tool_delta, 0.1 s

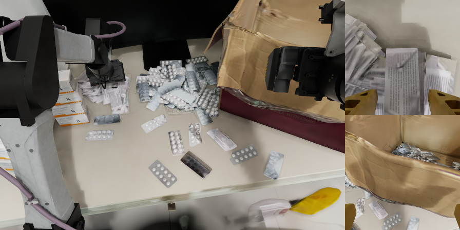R 210 264 300, 10 55 83, 99 1 -12, 94. L -231 529 590, -12 83 55, 98 1 21, 49. Camera 573, -4 78 63, 100 5 0

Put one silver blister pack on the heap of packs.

R500500500500500500500 L505508477500504498501
